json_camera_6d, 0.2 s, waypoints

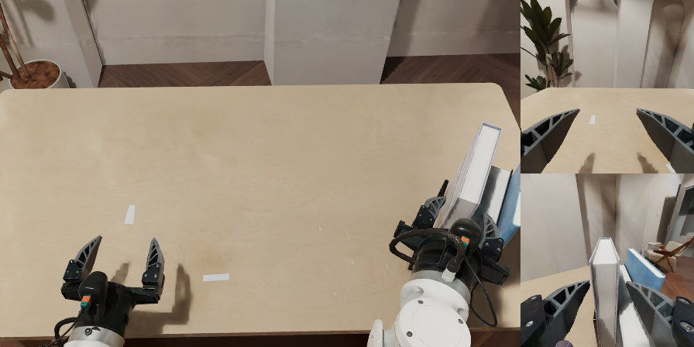R 290 52 726, 46 -56 69, 88 39 -27, 61. L -220 118 825, 8 -74 67, 100 4 -8, 84. Camera 831, 0 -61 -79
{"right": {"position": [0.290, 0.052, 0.726], "rotation": [0.120, -0.732, -0.671, 0.882, 0.389, -0.266], "gripper": 0.061}, "left": {"position": [-0.220, 0.118, 0.825], "rotation": [-0.037, -0.677, -0.735, 0.996, 0.037, -0.085], "gripper": 0.084}}

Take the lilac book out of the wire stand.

{"right": {"position": [0.294, 0.047, 0.732], "rotation": [0.118, -0.732, -0.671, 0.882, 0.387, -0.267], "gripper": 0.056}, "left": {"position": [-0.220, 0.118, 0.825], "rotation": [-0.037, -0.677, -0.735, 0.996, 0.037, -0.085], "gripper": 0.084}}
